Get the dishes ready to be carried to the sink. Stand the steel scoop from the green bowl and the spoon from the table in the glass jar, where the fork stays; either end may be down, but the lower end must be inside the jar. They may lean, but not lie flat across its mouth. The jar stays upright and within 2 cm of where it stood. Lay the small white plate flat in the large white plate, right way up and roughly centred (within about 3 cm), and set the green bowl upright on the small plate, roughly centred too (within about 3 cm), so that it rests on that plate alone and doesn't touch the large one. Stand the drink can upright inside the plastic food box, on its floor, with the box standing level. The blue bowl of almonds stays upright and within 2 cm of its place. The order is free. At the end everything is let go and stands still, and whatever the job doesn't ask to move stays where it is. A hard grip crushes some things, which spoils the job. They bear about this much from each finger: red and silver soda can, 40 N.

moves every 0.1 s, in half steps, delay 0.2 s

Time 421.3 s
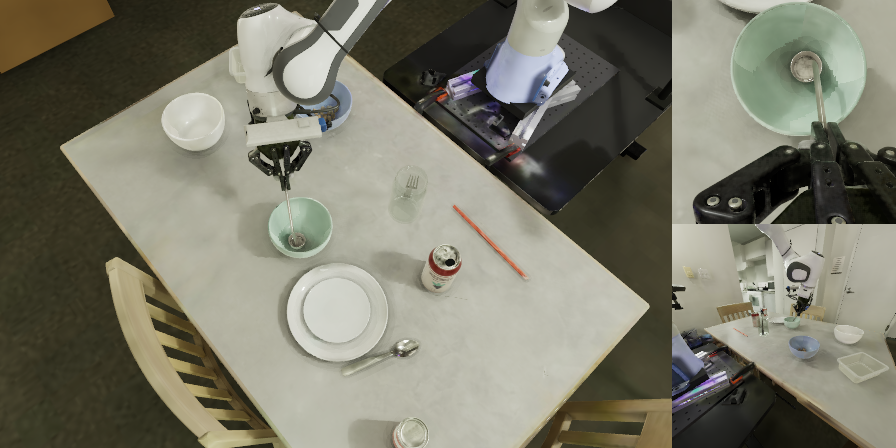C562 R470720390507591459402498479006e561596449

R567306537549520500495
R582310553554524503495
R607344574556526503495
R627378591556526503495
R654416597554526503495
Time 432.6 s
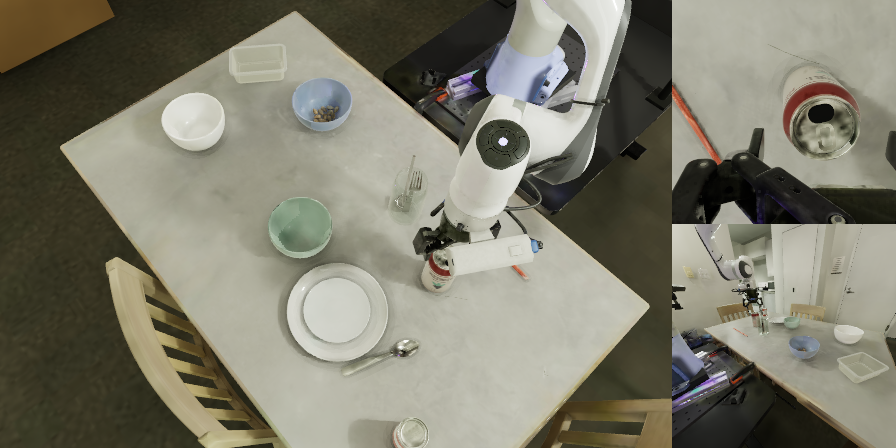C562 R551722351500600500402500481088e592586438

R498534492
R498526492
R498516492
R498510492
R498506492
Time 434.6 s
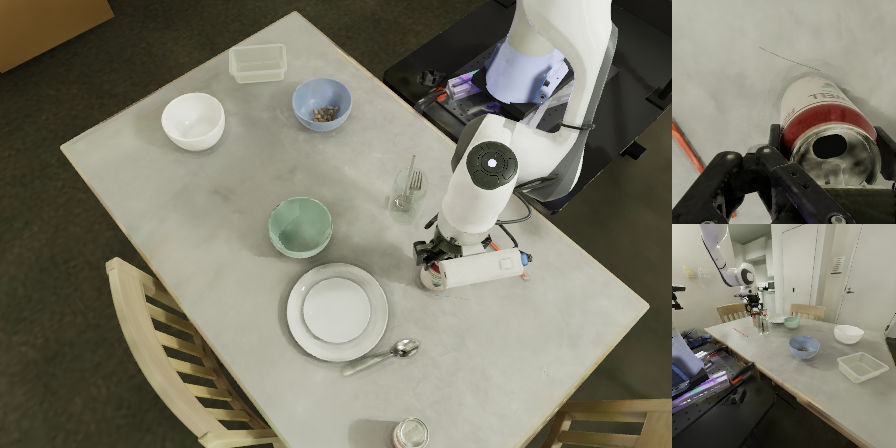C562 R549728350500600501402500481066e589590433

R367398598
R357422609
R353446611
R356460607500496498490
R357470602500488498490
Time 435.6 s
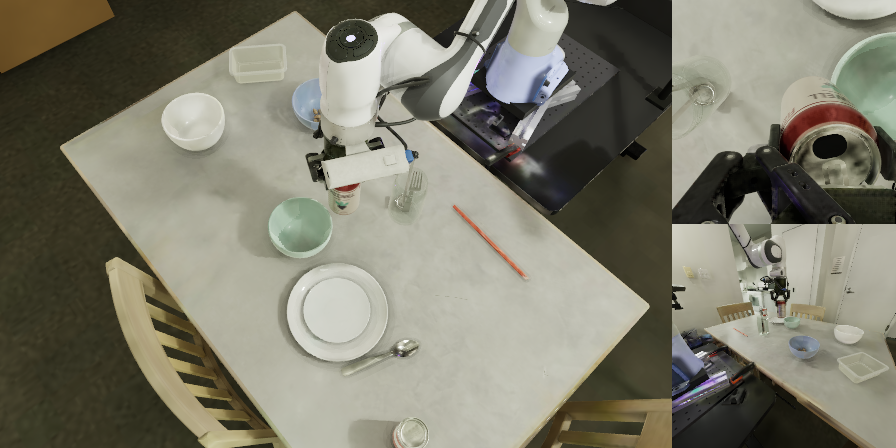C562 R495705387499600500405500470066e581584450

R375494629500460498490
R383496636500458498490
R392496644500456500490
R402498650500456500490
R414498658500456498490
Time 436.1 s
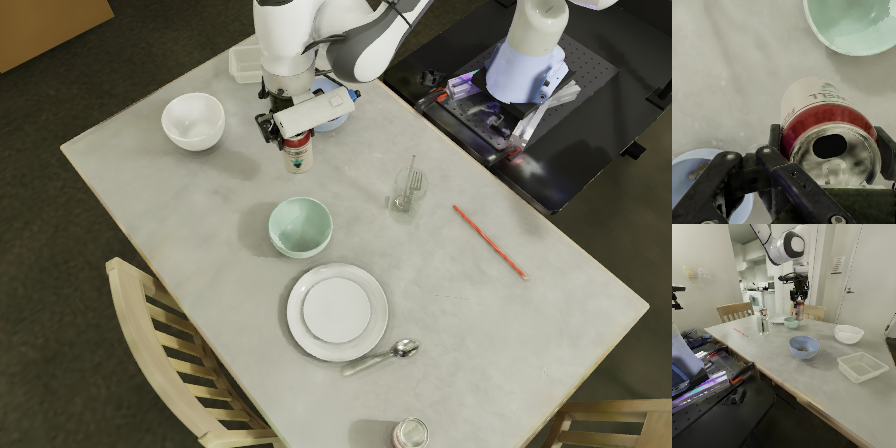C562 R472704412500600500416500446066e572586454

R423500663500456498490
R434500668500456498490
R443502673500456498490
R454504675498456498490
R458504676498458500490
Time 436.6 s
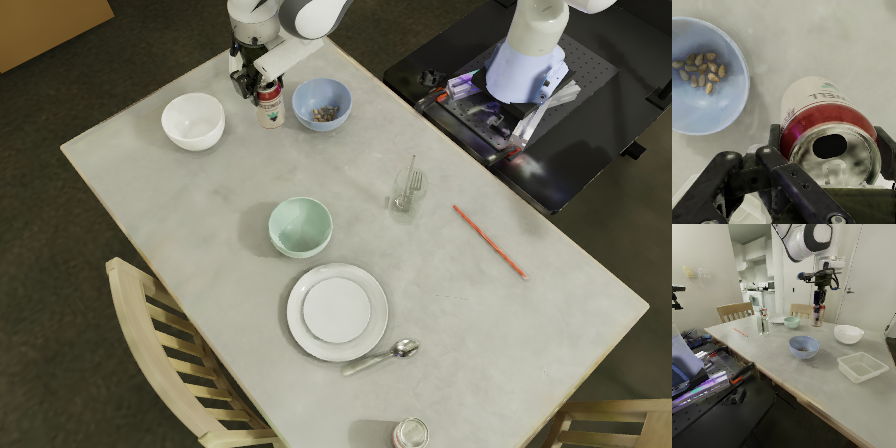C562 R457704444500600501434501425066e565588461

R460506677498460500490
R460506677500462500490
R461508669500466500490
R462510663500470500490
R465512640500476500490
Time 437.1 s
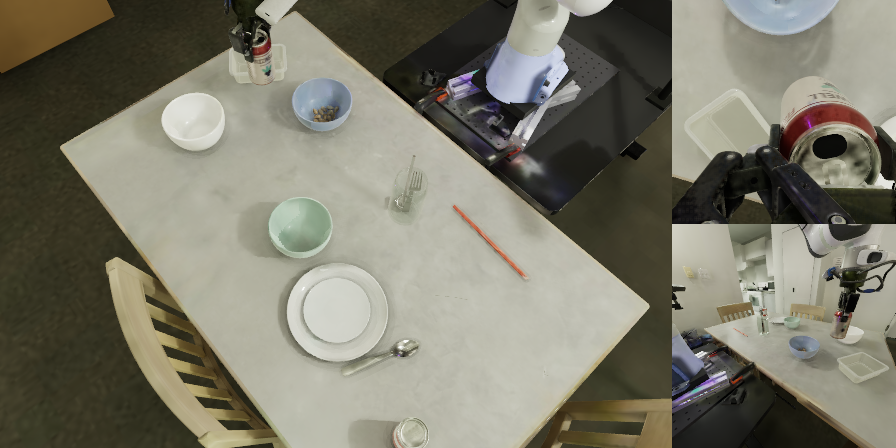C562 R451705475500600500453500412066e560590469

R467514621500480498490
R474520585500486498490
R477526558498490500490
R484534532
R489542515
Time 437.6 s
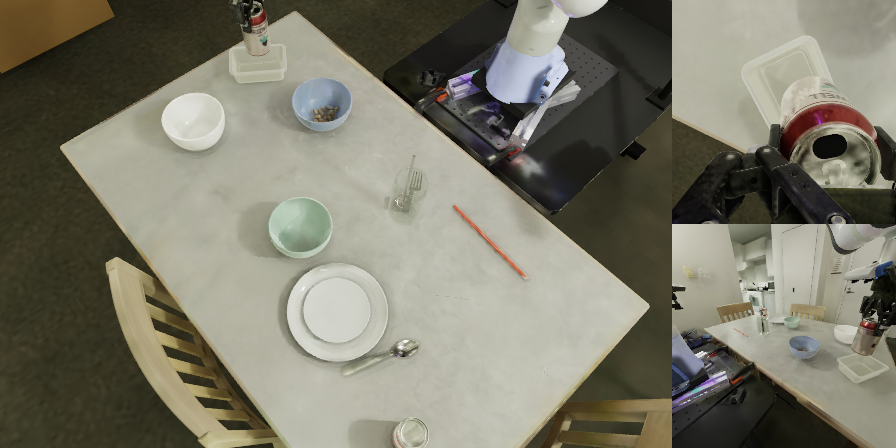C562 R446709500500600500466501406066e554594476

R489530508
R487518509
R486506509
R486500509
R487498509
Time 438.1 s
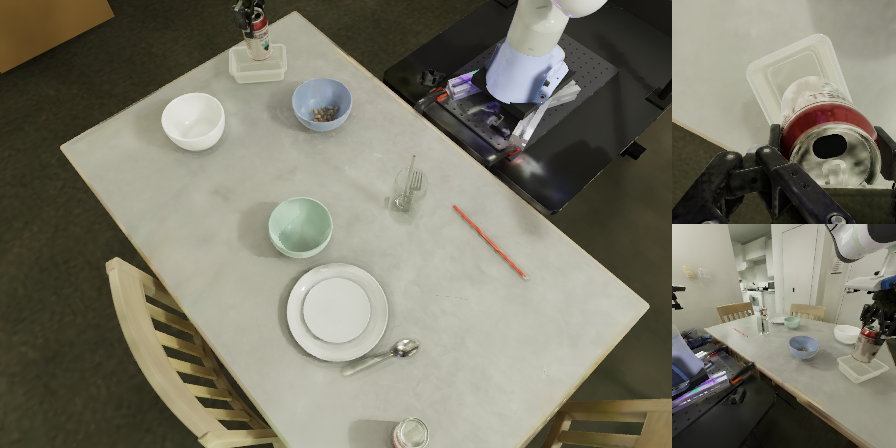C562 R447714501502600500468501405066e551597476

R489498508
R491500508
R495500507
R499500504
hold
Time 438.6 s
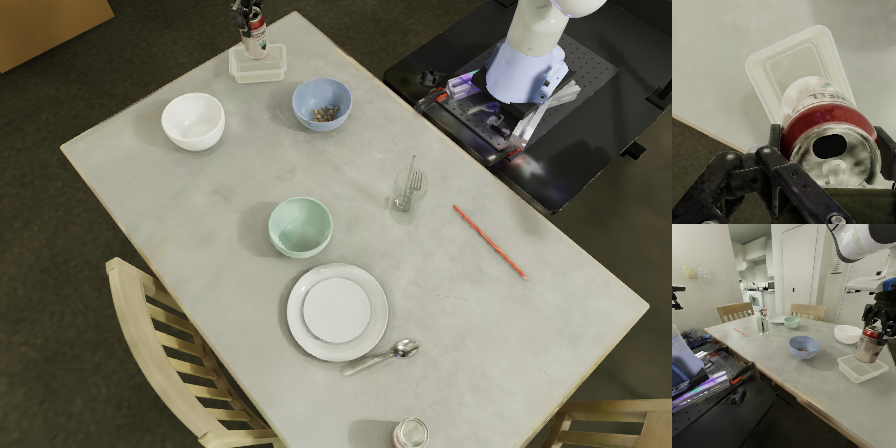C562 R445714502500600500467500405066e551597477

hold
hold
hold
hold
hold
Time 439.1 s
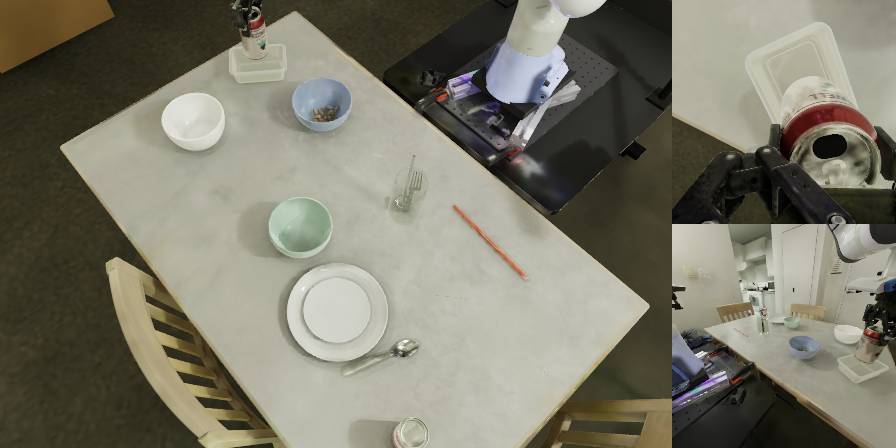C562 R445714502500600499468499405066e550598478

R498516502
R495534503
R495554503
R495570503
R496572503
R496566501
R496552499
R496540499
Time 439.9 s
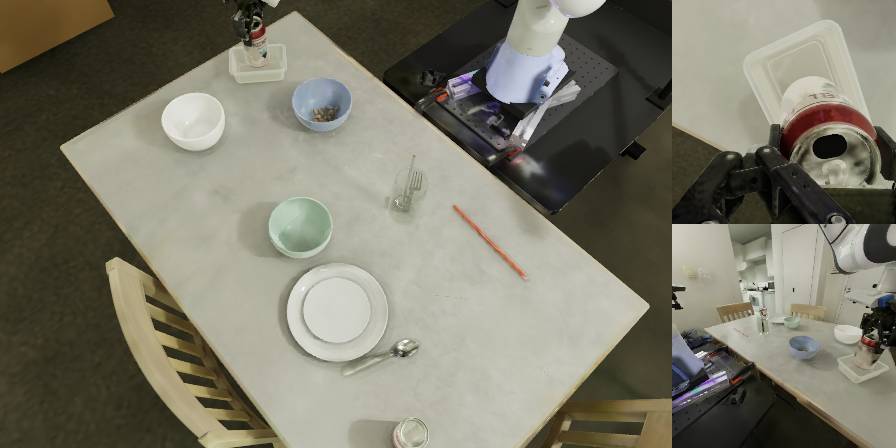C562 R445724502500600501468501405066e547601477

R493530497
R493524497
R493516497
R494512499
R494508499
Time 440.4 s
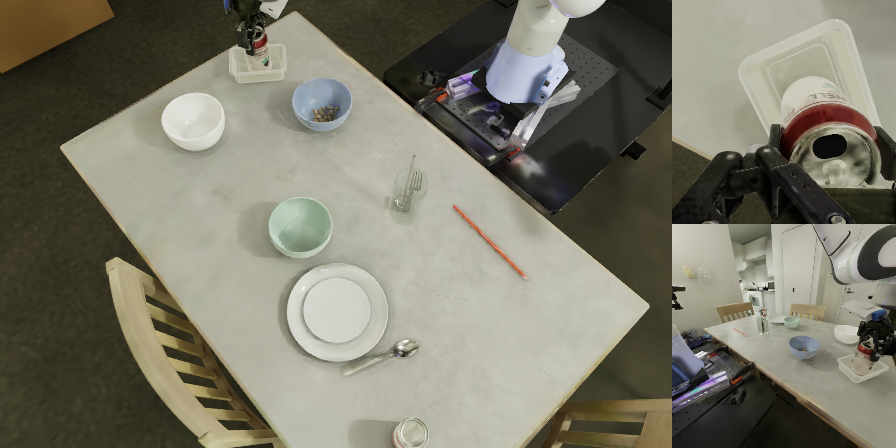C562 R445729502500600501468501405066e545604477

R494506499
R493506497498502500522
R493506497498502500522
R495506497498500500522
R498506498498500500514
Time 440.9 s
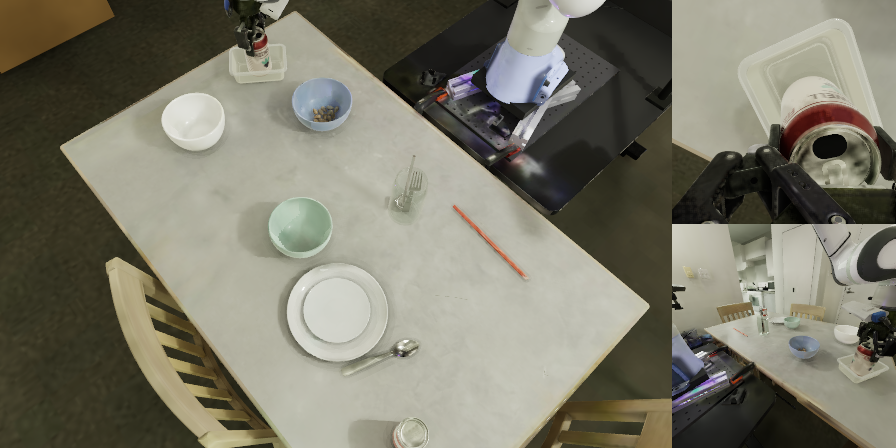C562 R444730502500600501468501405074e545604477

R500506500500500498505
R500504500
hold
hold
hold
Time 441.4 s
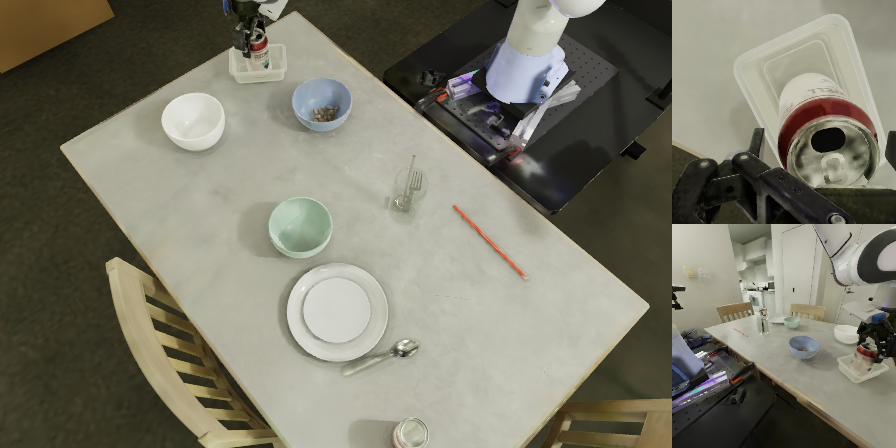C562 R444730502500600500468500405088e544605477

R504498499
R504498499
R504498499
R504498499
R504498499
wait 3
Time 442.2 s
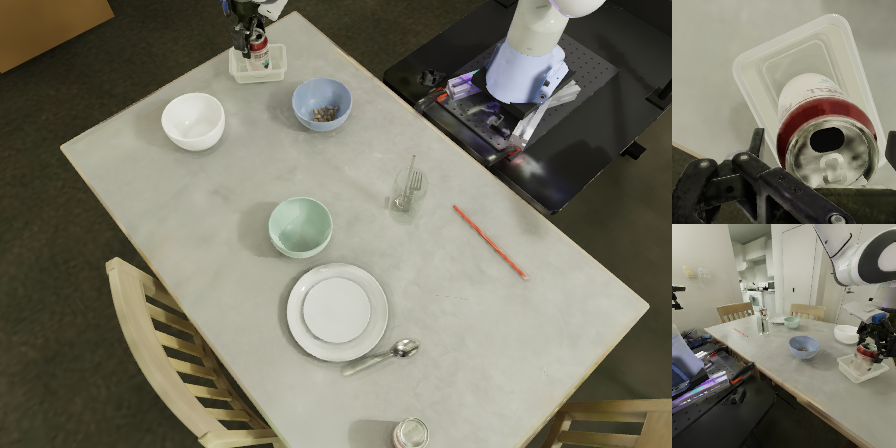C562 R444730502500600500468500405088e544605477

R502474502
R502452502
R502426502
R504406501
R514406477502496500460
R523416452502492500460
R538438405502484500460
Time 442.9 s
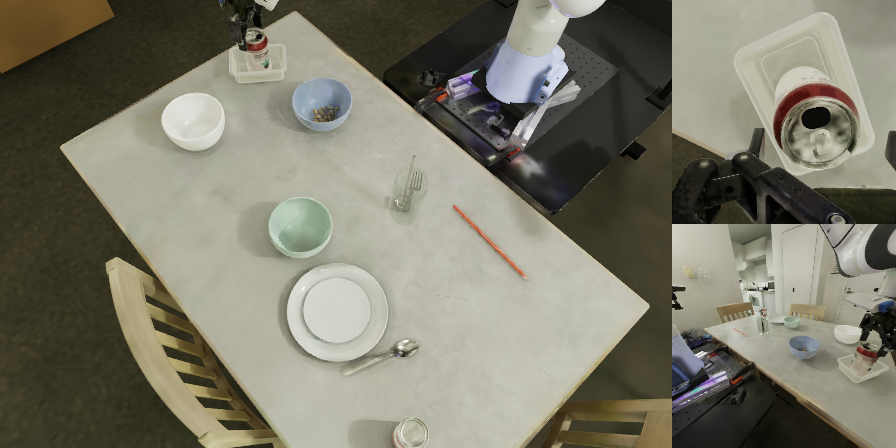C562 R442720501500600498468498405085e547601477

R550458365502478500462
R562476334502470500473
R567486319502466500483
R567492319502462500493
R564494324500460502500
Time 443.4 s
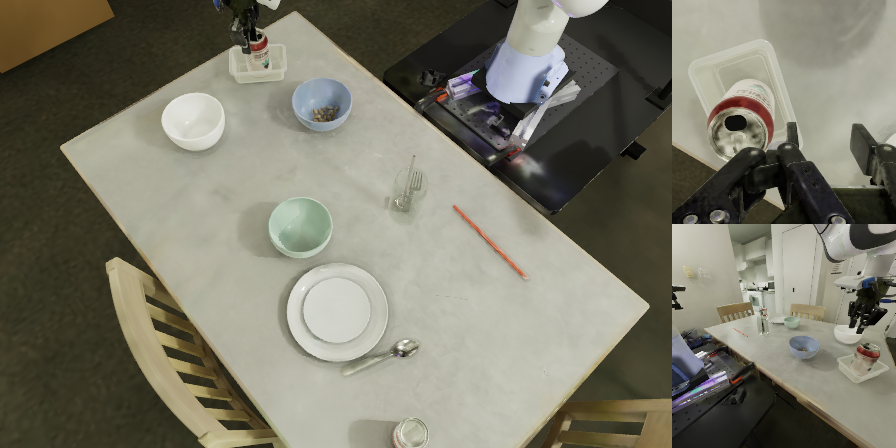C562 R447712476502600496483496402036e554595471

R561496328501460504500
R556496334499458506500
R554496334500456508500
R552496334500454508500
R550496335499454506500
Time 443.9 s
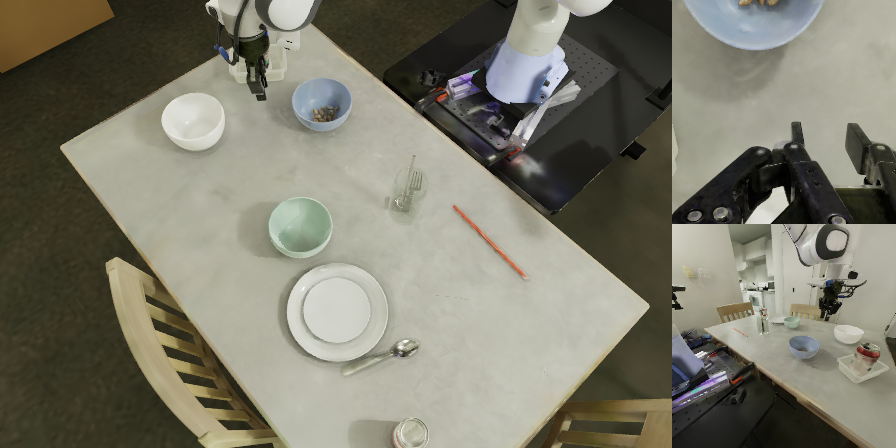C562 R457712440504600494508494400036e559592463

R548496333499456506500
R541498339499460506500
R534500344500462508500
R524508365499470506500
R515516385501476506500
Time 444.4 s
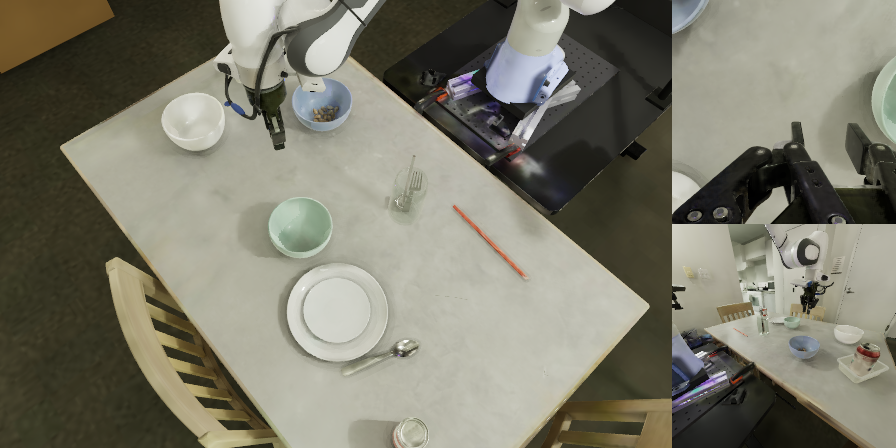C562 R467711406505600492532491406036e562592455

R504528420501482506500
R496536448503488505500
R489546474503492505500
R485552489503496505500
R483542495503496505500
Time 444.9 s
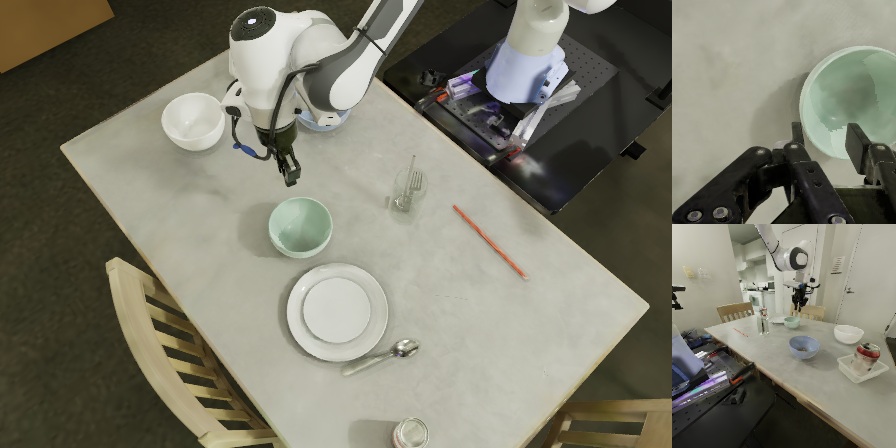C562 R472714390506599492542490410036e561595450

R485528497501496506500
R485516497502496508500
R485506497502496508500
R487504497502496508500
R487504497502496508500
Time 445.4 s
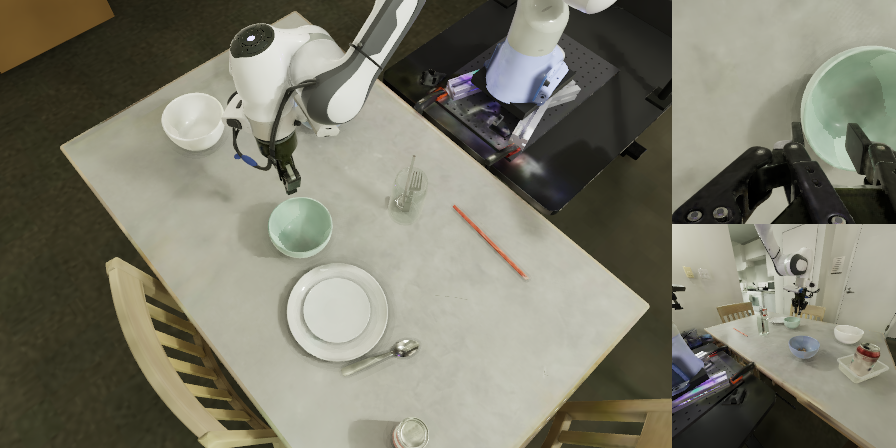C562 R471718390507599492542490410036e559598448

R491506498501496506500
R496506499
R498506500
hold
hold
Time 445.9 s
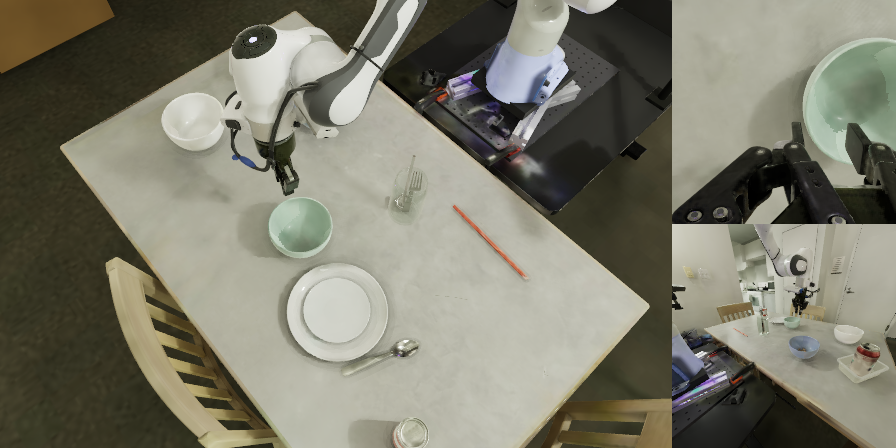C562 R470719389504600493544492410036e559598448

hold
hold
hold
hold
hold
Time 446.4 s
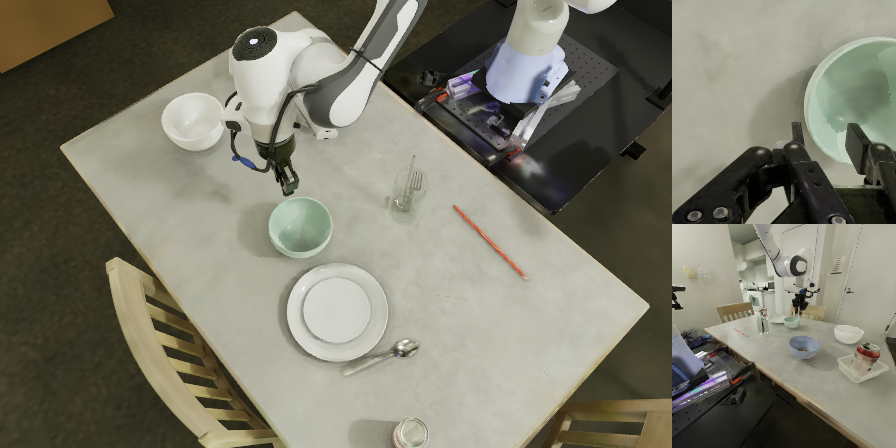C562 R470719389504600493544492411036e558599447

hold
R502518500
R502538500
R502562500
R502580502
R502580500
R502572500
R502554498
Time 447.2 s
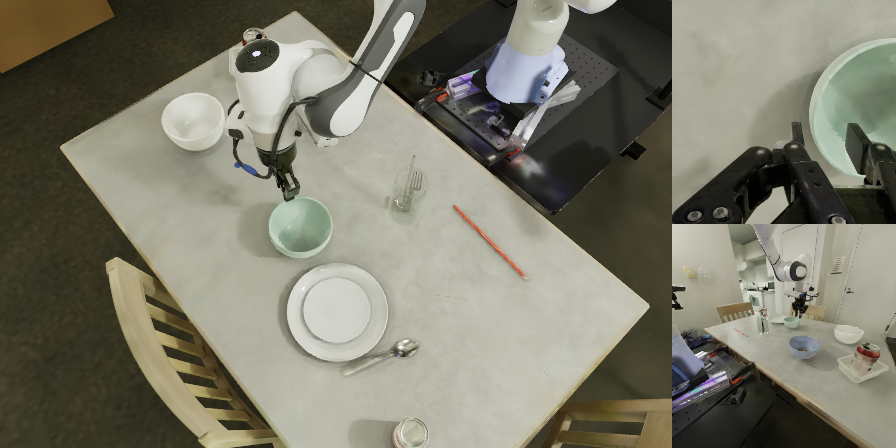C562 R470728390503600494544493411036e556601446

R501542496
R501530494
R500524492
R498516492
R498510492
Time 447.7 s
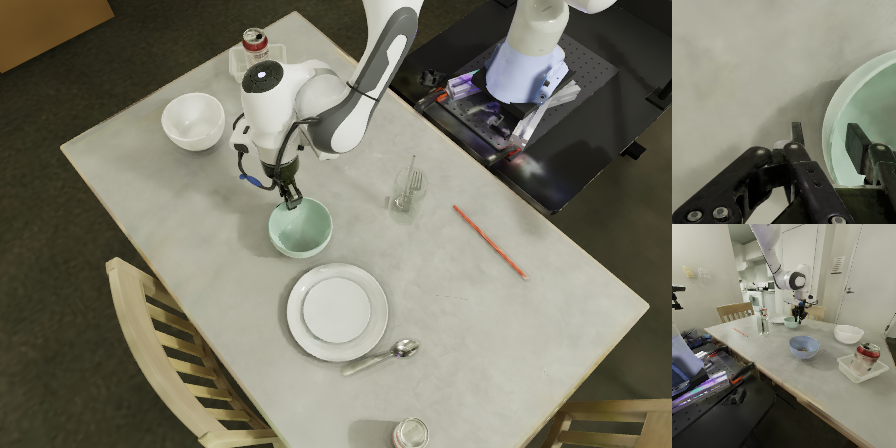C562 R470736390503600494545494411036e554605444

R498506492
R498502492
R498502492496502499464
R498502492498502498464
R500502492498502498467
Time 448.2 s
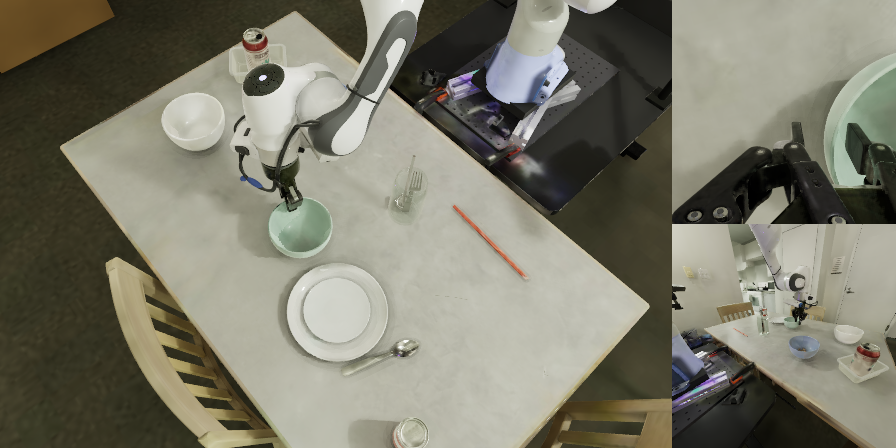C562 R470738390503600494545494411033e553606444

R501502494498502498478
R501502496498502498488
R501500496498500498494
R501478496498500498495
R503458495500498500495
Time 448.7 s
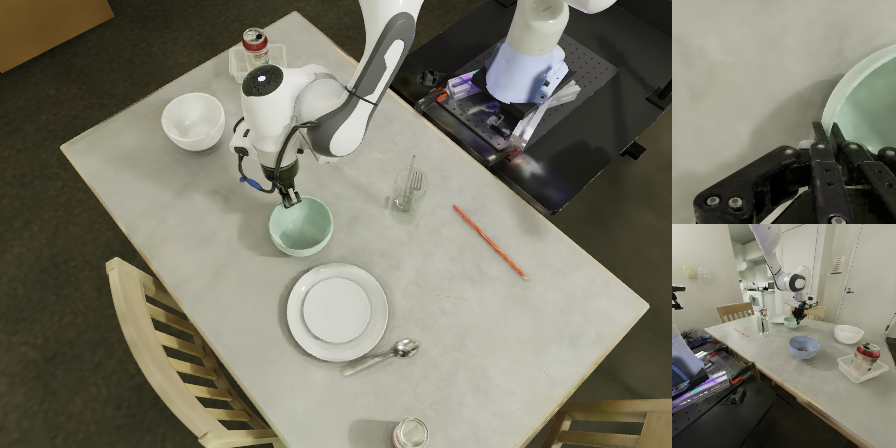C562 R470738390503600493544493410006e553607444

R511436475500494500495
R524418458502490498495
R543414422502484498495
R556418393504478497495
R564430373505474497495
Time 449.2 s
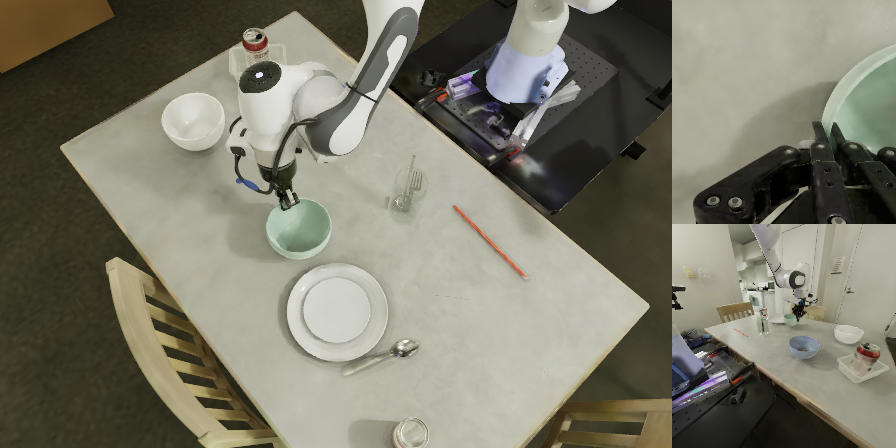C562 R469732384503600491546491412006e554606443

R566440364506472499495
R556452374508476500495
R542462387509480502495
R527478411511486502495
R516488429511490502495
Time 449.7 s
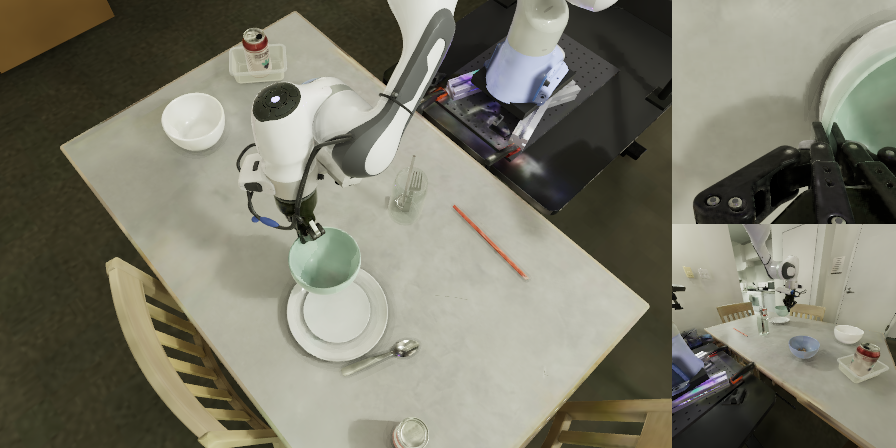C562 R483719355506599490562488422006e560605436

R505508456511496502495
R498524478509500502495
R491536498509502502495
R489542508509502502495
R488530511509502502495
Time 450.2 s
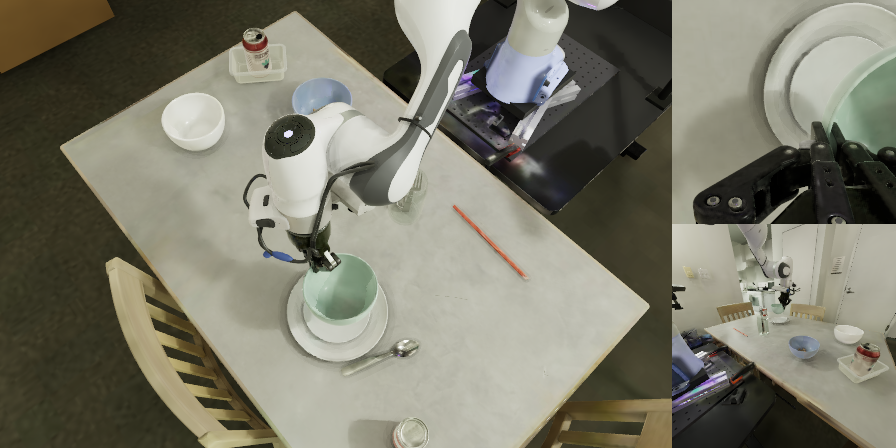C562 R487720343507599491566488426006e560610431

R486516509507502505495
R486502509507502505495
R486496509505502505495
R487494509505504505495
R488496511507504505495
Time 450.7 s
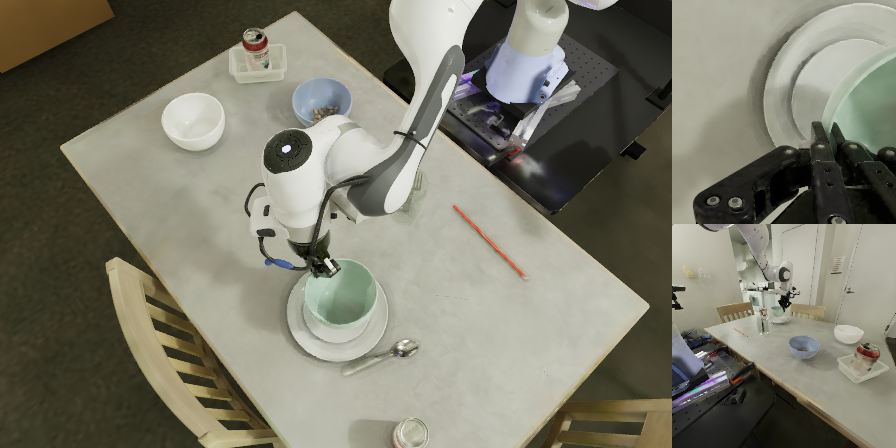C562 R487724343508599492566489426006e559613429

R492496510505504503495
R496498509
R499500506
R501500506
R503500504
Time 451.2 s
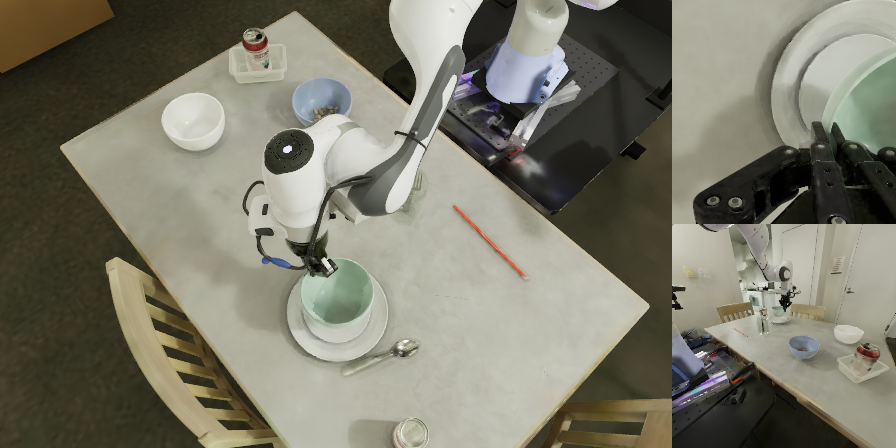C562 R486724344505600493566492425006e559613429

R503500504
R505500503
R504498501
R504498501
hold
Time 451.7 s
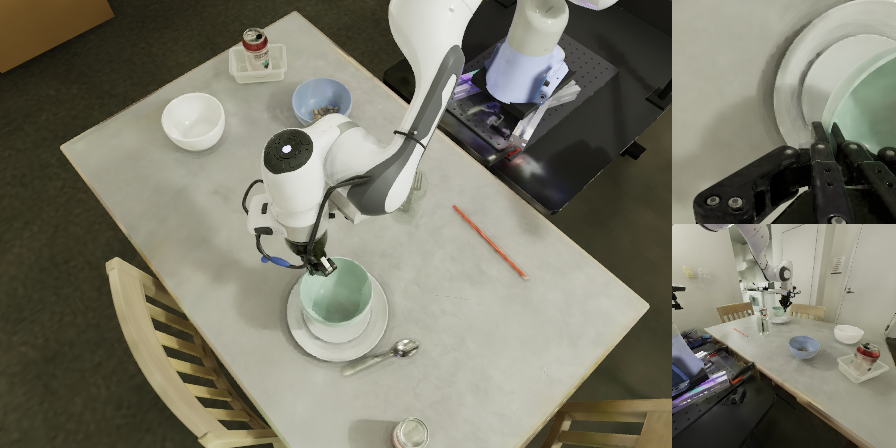C562 R485724344505600494565492425006e559613429

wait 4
R500516500
R502532500
R502546500
R500556498
R497554495
R492548491
R490538490
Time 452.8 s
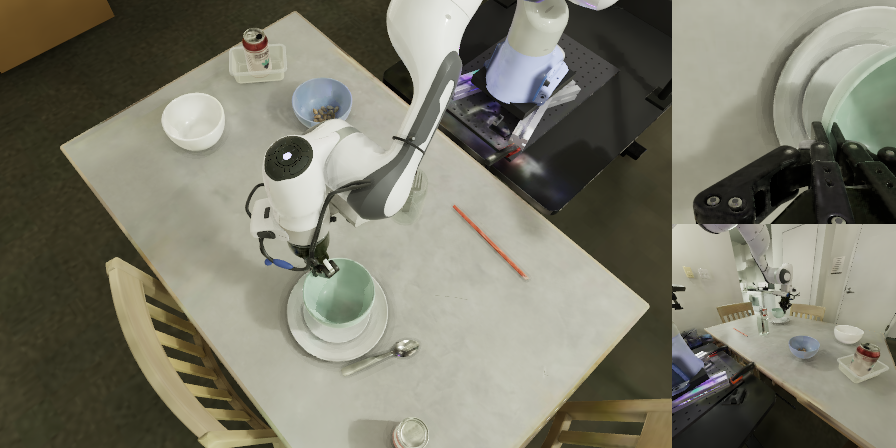C562 R487728345507600495565492424006e558615429

R489532488
R489522488497498505495
R489516488497498505495
R489512486497498505495
R487508486497498505495
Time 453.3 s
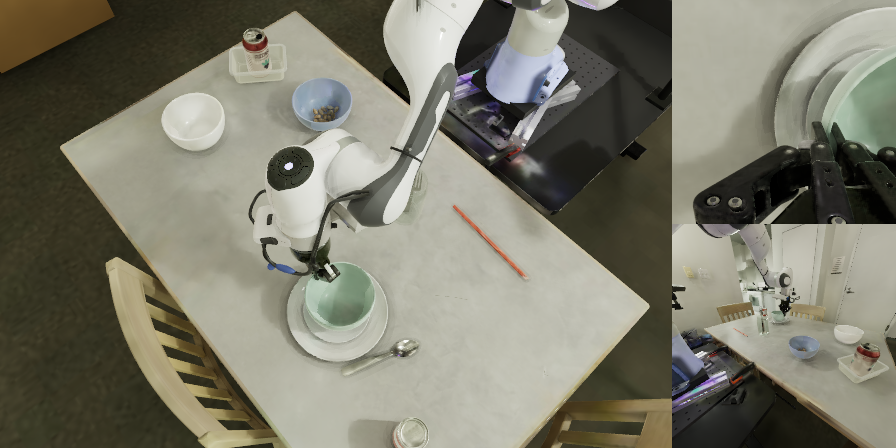C562 R487734346508600496565492424006e557617428

R487508486497498505525
R489510488497498505525
R492508491499498504523
R495508495498498502513
R500504498
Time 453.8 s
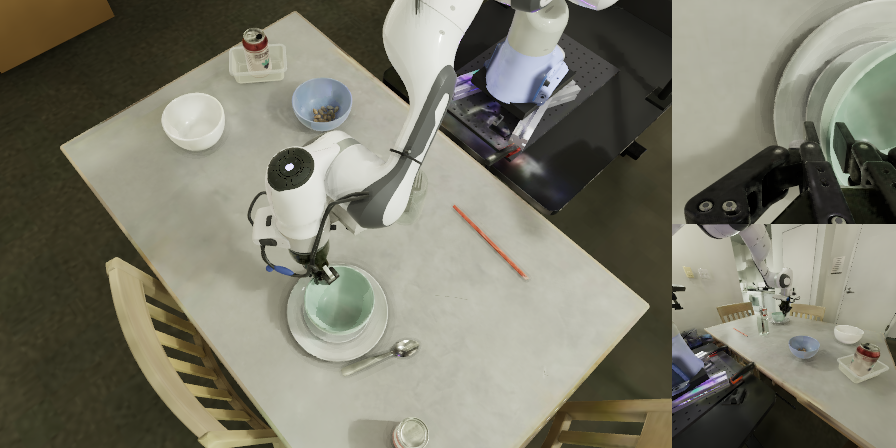C562 R486734344506600494565492424027e557618428

hold
hold
hold
hold
hold
